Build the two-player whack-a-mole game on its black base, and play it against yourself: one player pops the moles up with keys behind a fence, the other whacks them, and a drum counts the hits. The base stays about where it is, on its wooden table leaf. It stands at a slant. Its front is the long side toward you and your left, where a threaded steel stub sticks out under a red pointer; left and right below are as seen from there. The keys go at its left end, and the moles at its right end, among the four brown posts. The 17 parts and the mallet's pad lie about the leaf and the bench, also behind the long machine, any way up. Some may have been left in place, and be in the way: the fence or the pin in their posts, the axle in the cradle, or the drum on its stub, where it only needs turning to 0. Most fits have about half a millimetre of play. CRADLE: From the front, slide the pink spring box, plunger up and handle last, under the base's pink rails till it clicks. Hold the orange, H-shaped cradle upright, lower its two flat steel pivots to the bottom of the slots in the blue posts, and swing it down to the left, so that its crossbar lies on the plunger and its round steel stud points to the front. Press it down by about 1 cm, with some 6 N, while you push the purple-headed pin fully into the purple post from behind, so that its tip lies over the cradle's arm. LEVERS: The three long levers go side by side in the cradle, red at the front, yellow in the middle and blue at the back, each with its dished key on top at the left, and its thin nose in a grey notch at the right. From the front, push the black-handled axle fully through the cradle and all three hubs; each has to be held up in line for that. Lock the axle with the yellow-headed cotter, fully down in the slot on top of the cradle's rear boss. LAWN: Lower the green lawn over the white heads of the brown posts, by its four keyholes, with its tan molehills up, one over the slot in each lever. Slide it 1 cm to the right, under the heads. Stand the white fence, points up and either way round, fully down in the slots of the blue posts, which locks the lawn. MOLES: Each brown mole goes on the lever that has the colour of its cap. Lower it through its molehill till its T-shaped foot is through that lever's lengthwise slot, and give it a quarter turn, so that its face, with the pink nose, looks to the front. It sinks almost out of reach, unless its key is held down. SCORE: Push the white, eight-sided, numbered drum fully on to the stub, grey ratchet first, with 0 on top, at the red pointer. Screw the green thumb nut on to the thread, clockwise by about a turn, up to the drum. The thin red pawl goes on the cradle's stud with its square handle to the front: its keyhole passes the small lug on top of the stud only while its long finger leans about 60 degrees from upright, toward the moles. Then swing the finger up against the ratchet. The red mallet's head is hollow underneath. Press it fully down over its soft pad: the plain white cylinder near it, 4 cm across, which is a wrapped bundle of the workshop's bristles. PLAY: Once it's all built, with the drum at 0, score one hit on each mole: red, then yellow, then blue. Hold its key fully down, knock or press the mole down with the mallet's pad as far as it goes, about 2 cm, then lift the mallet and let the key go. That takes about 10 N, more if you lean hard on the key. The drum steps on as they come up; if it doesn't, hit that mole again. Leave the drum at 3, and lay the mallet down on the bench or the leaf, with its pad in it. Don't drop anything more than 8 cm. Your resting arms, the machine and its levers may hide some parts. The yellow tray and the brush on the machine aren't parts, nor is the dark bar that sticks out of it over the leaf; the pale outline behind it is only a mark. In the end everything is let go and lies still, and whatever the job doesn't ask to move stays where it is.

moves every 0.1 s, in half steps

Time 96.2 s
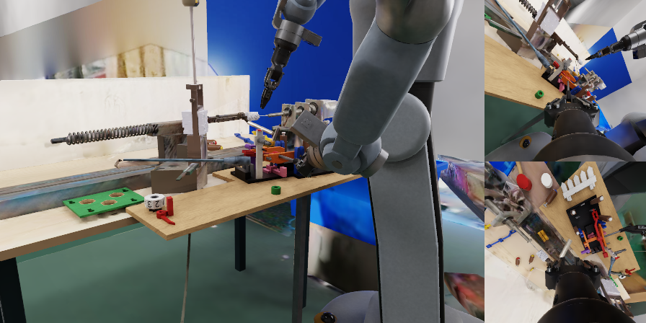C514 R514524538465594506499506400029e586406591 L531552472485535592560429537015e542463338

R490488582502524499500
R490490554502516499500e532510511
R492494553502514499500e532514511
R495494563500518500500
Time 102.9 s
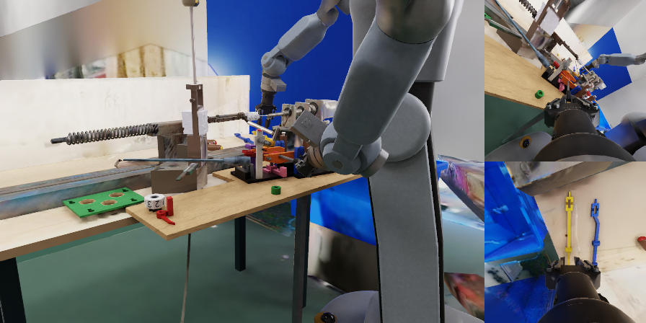C514 R522565651491595528407502462029e587437595 L531552472485535592560429537015e542463338

R499520505
R499516505
R500514504
R500514504
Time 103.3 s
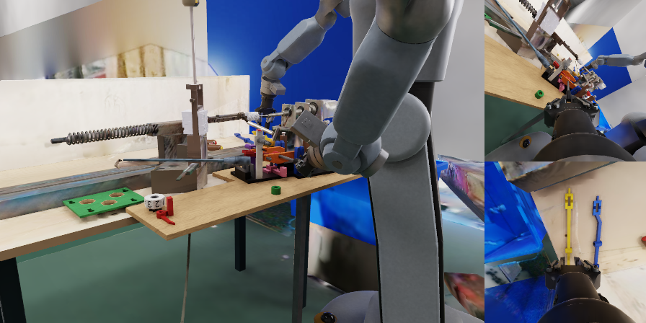C514 R522568652490595528407502463029e586439594 L531552472485535592560429537015e542463338

R499514505
R498514504
R499508503498500501471
R501504502498500501471
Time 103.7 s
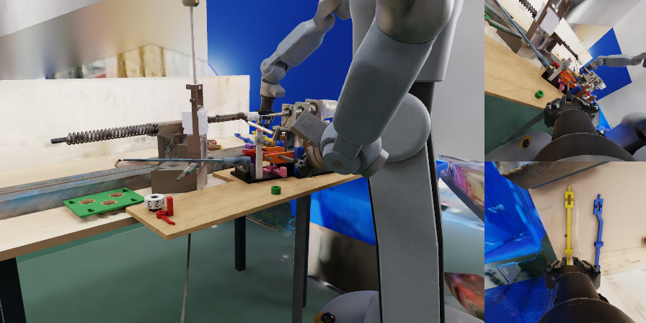C514 R521570652490596528407501462014e584441593 L531552472485535592560429537015e542463338

R502502503500500500481
R503502501500500500493
R503502501500500500492
R503502501500500500492
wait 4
R503478501
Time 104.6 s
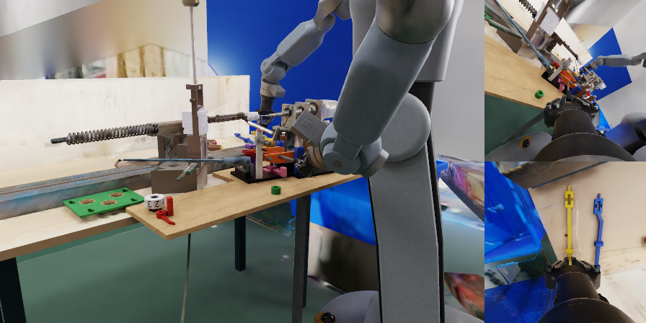C514 R521569652490596527407501462009e585440594 L531552472485535592560429537015e542463338

R501456502
R487422498506496503492
R476404491511492507492
R467396475513490511492
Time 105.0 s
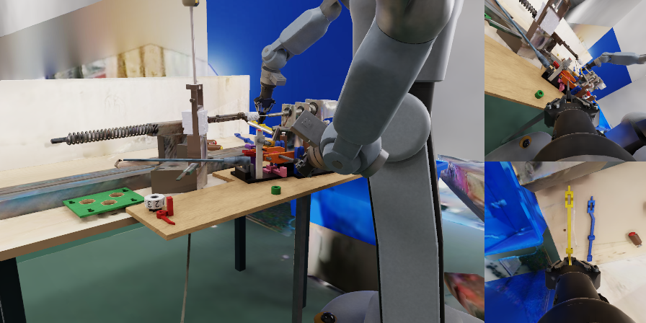C514 R519554652486593533408500460009e593431596 L531552472485535592560429537015e542463338

R465396472515488510492
R463396464512486509492e562466508
R462394462512484509492e561476506
R459394457511484510492
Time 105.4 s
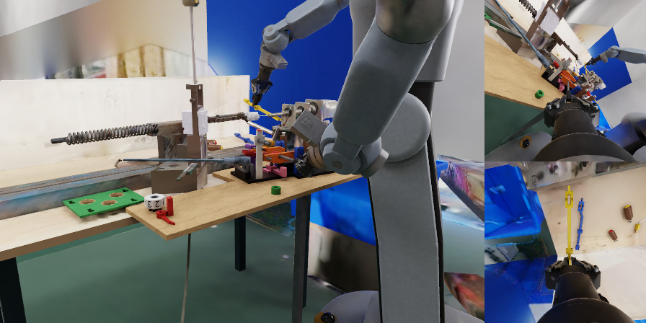C514 R513534647477589540413499451009e604424597 L531552472485535592560429537015e542463338

R456396452511482510492
R455398447509480511492
R458402444506478510492
R456408436502476508492
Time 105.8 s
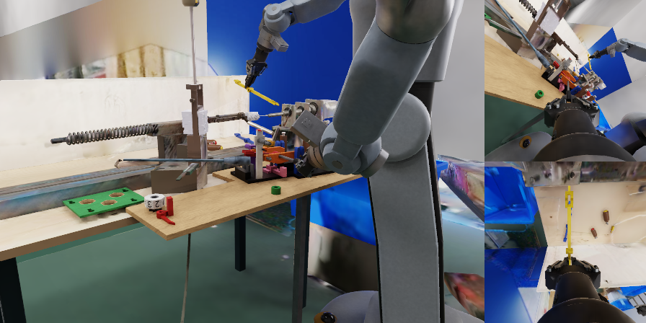C514 R504515637465585540421497439009e612419597 L531552472485535592560429537015e542463338

R455410431500474507492e527496498
R457416426495472507492e525500499
R460422424491472508492
R468442429491474508492
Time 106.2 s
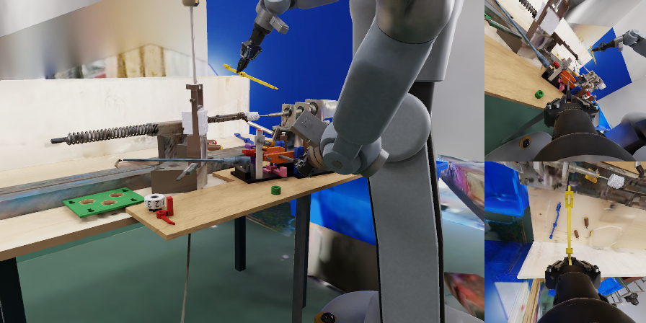C514 R497502625456584530433491426009e615418597 L531552472485535592560429537015e542463338

R472452436491478508492
R481464439490478506492
R486474464493488504492
R491478464494488506492
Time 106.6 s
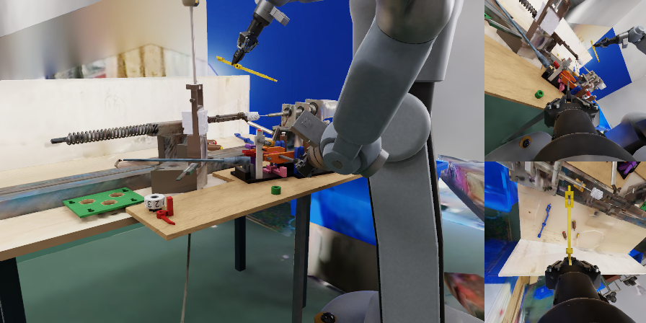C514 R492495613448584517446483418009e617417596 L531552472485535592560429537015e542463338

R490478443491482508492
R487474431489480509492
R489480430492482507492
R494488427493482508492
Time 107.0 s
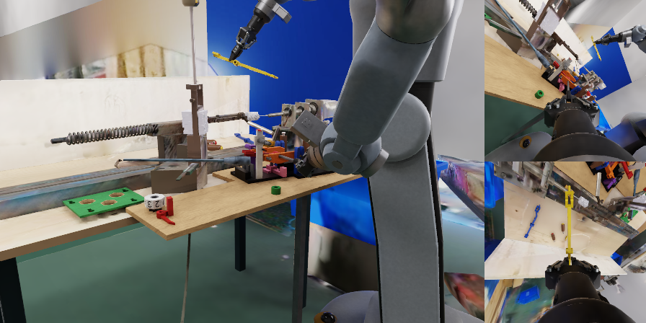C514 R489492599442581504458474413009e619418596 L531552472485535592560429537015e542463338

R498490425493482508492
R500494456496490505492e510492497
R502500455501492506492
R505504441503490510492
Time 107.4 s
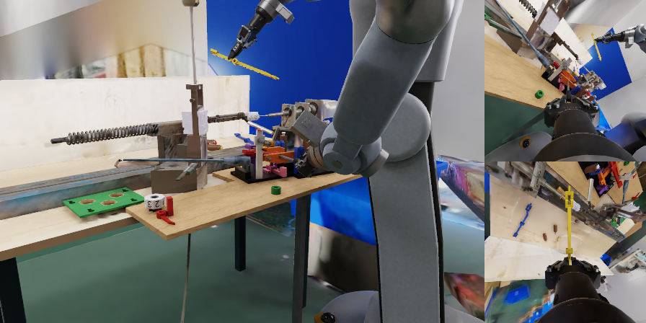C514 R489491589437578498467471410009e622418596 L531552472485535592560429537015e542463338

R510508418502488508492
R509508448502492503492
R513510451506494503492
R514514445510494506492
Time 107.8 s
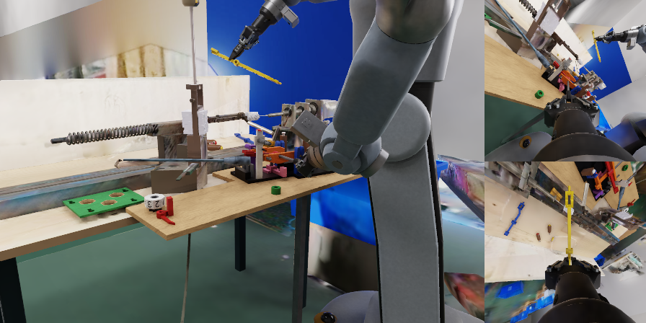C514 R490492578434575497473473408009e624419596 L531552472485535592560429537015e542463338

R519522422512490505492
R513516451506494503492
R516518451509496499492
R516520449517498502492
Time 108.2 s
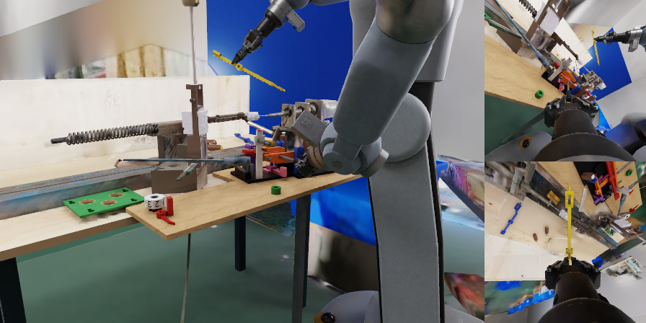C514 R492495568432573502476480405009e624420596 L531552472485535592560429537015e542463338

R522526422517492502492
R517518446509494499492
R516520451512494497492
R516526449520496498492
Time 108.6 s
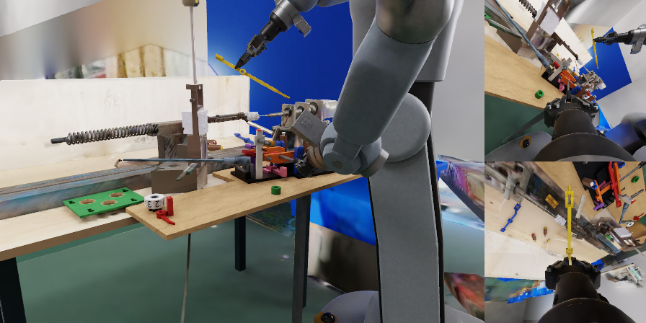C514 R495499558432573507479490403009e619419596 L531552472485535592560429537015e542463338

R524534426521492497492
R517522450512494497492
R516524451511492496492
R516530451518492494492
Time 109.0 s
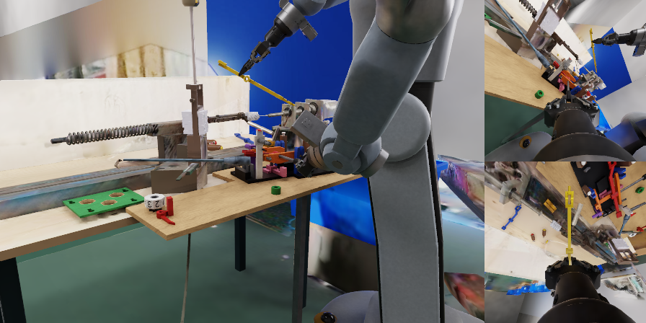C514 R497502550432572512482500402009e610418597 L531552472485535592560429537015e542463338

R524538430518490492492
R516524456513494495492e442512497
R514526457509490492492e446516495
R513532451513490490492
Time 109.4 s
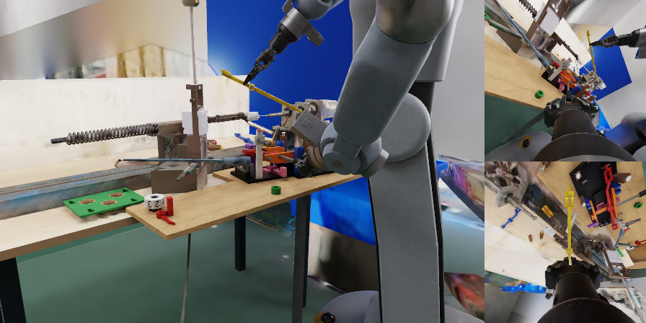C514 R501509538436575516489512401009e594419596 L531552472485535592560429537015e542463338

R517538437516486488492
R513524458510490494492
R511526463507490492492
R513538455507486489492
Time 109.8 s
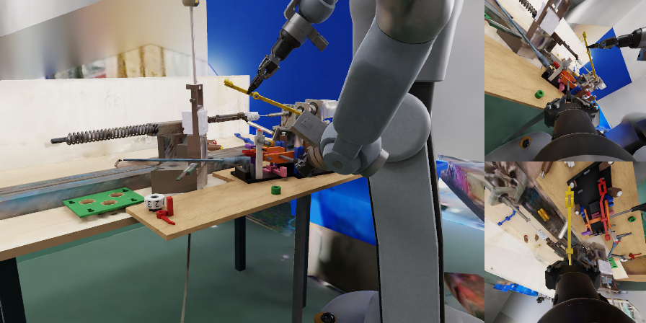C514 R503514530438577517497518402009e582420593 L531552472485535592560429537015e542463338

R514546445508482486492e433524477
R509530472507490492492e461520485
R506530471503488489492
R507540461501482486492
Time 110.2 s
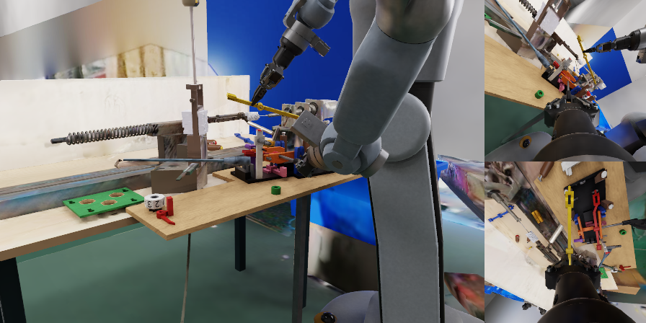C514 R506522520444582512511521403009e571423589 L531552472485535592560429537015e542463338

R510544457501482486492
R513548462498482485492
R515554459496478481492
R508544474496482486492
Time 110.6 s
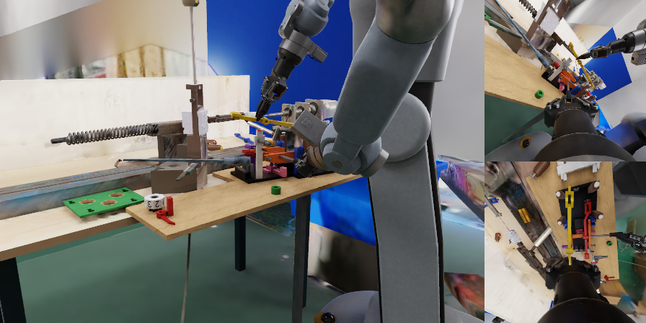C514 R508531511453588502528516405009e566426586 L531552472485535592560429537015e542463338

R507540480496486489492e495524499
R511542482495488487492e497526499
R508540482493490488492
R502530487495494491492
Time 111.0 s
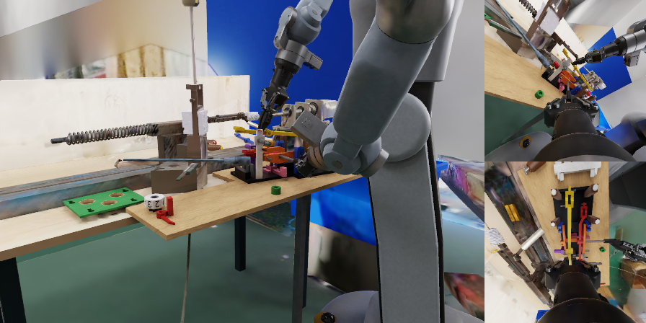C514 R509539506461592493537509408009e565430585 L531552472485535592560429537015e542463338

R501518495497496495492
R503514498498496497492
R503516498500496496492e489490493
R506518499499496494492e486488492
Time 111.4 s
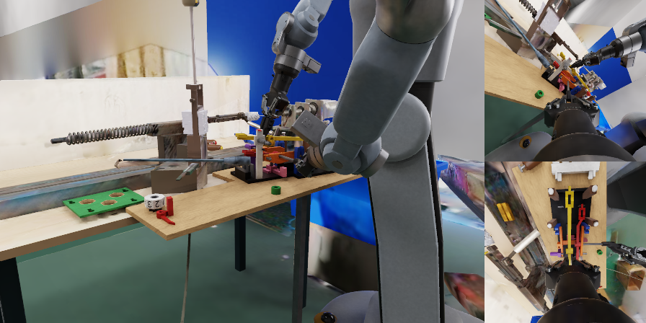C514 R511543505465593490540505409009e564430585 L531552472485535592560429537015e542463338

R502514499
R499512503499498498492
R502514496498496497492
R503514498500496496492e488490491
